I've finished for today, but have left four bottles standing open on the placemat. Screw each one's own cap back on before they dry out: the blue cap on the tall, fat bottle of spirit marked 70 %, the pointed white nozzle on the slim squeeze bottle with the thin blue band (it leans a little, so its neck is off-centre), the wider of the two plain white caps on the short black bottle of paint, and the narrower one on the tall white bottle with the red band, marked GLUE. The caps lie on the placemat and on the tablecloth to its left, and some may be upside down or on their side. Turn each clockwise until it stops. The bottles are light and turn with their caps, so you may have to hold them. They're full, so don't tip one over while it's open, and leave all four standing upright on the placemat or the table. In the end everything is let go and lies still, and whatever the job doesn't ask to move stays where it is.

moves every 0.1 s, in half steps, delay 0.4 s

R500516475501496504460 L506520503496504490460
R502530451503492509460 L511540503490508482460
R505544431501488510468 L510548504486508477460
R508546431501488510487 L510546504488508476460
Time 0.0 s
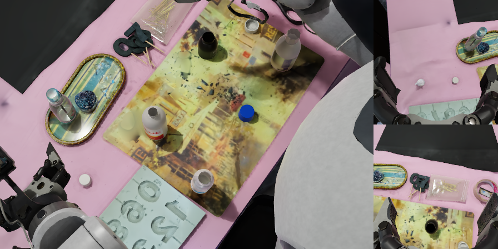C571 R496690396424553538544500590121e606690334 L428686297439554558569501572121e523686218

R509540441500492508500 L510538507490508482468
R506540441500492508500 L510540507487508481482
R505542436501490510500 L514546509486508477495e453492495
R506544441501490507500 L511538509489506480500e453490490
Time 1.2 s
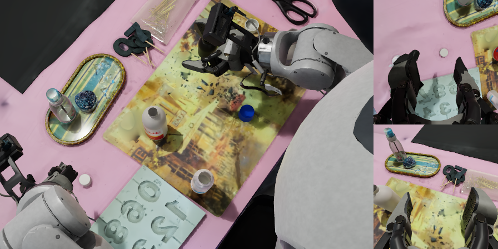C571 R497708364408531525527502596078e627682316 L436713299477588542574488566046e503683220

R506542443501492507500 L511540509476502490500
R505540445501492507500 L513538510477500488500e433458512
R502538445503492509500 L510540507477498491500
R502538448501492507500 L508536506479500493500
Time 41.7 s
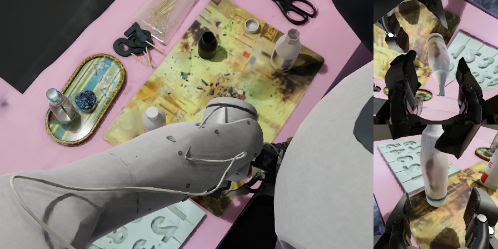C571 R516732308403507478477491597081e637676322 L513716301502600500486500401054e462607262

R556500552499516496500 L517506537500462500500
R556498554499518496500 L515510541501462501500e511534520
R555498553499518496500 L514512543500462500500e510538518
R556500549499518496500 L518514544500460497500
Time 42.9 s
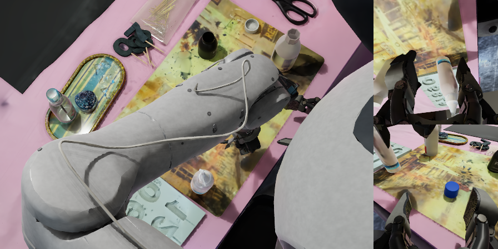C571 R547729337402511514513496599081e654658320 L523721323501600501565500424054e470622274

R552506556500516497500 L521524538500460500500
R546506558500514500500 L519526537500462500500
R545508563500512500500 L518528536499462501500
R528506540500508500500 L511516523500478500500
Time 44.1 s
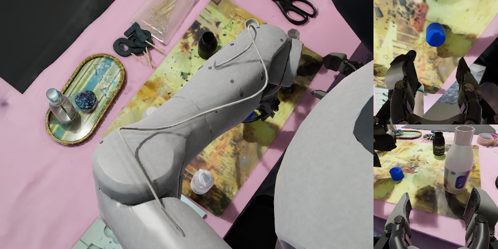C571 R568730362407510536536500593081e657653320 L531732339501600500598499478054e484639283

R508502520 L504506513501492501500
R507500521501504499500 L503506511501492501500
R507500521 L504506510501490501500
R508500520 L503504511501490501500
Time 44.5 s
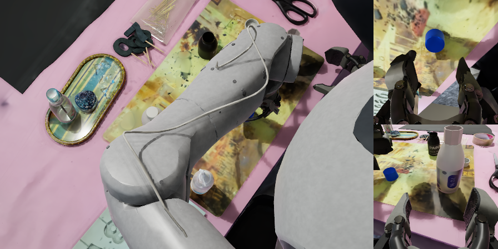C571 R569730366407510536536500593081e657654322 L532734341501600499599499486054e486642283

R505500514 L501502510
R504500510 L500500506
R501500507 L499500504
R503500506 L499498504
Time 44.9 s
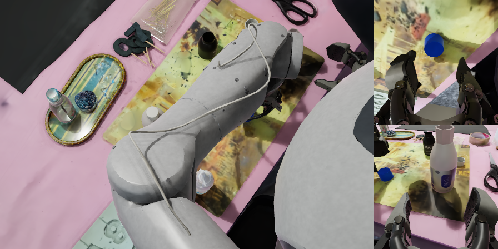C571 R570730369408510537538500593081e657654322 L532735343501600499600499492054e487643283

R503500506 L499498504
R503500506
R503500506
R501500504
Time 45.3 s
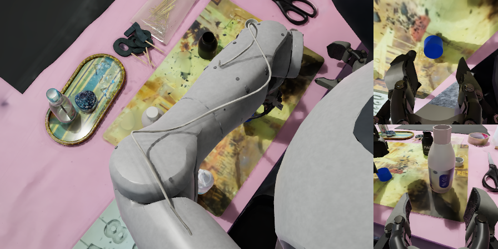C571 R570730369408510537538500593081e657654322 L532735343501600499600499493054e488644283

hold
hold
hold
R472504511 L500512500
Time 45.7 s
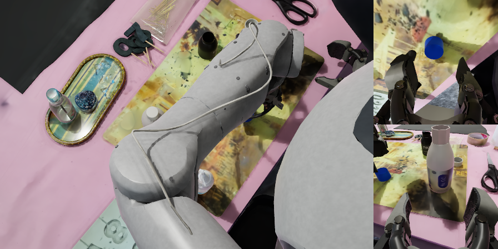C571 R570730370408510538538500593081e656654323 L532735343500600500600500493054e488644284

R446510522 L499524501
R432506525 L497530500
R449500516 L496520499
R456500512 L499516499
R460504511 L497516500
R463502511 L497516500
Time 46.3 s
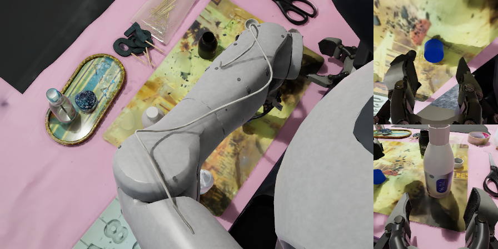C571 R563733373408511538538499593081e655658324 L532739344500600500600500493054e489645284

R472502508 L497512500e507520493
R477504505 L500510500e507520493
R482504504 L501508499
R484502504 L497508500
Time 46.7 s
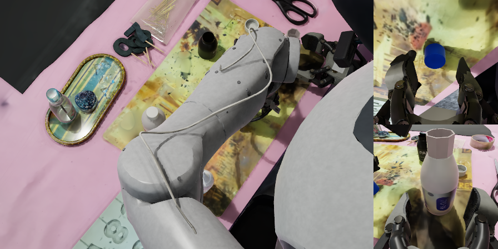C571 R555733376408510538538499593081e652662325 L531741343500600500600500493054e490647283

R486502503 L497506500
R486502503 L499506501
R484504501 L499508501
R489502500 L497506500
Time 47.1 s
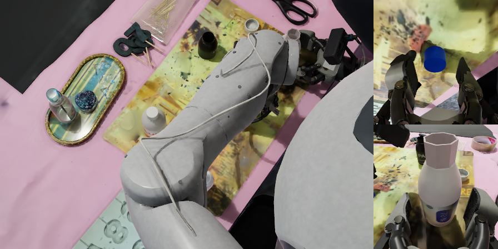C571 R552733378408510538538499593081e650665326 L531743343500600500600500493054e491649282

R494502497
hold
hold
hold
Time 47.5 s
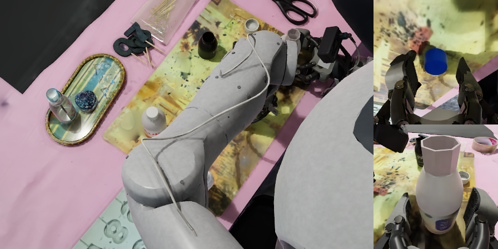C571 R549734379408510538538499593081e649666326 L531744344500600500600500493054e491649282

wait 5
R500500500499500501460 L500500500500500500460
R500500500499500501460 L500500500500500500460
R500500500499500501460 L500500500500500500460
R500500500500500500460 L500500500500500500467
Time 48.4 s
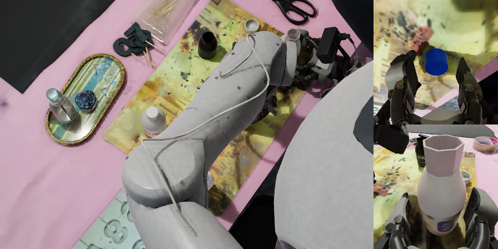C571 R549734378408510538538500593081e649666326 L531744343500600500600500493054e491650282

R500500500500500500460 L500500500500500500467
R500500500500500500460 L500500500500500500467
hold
hold
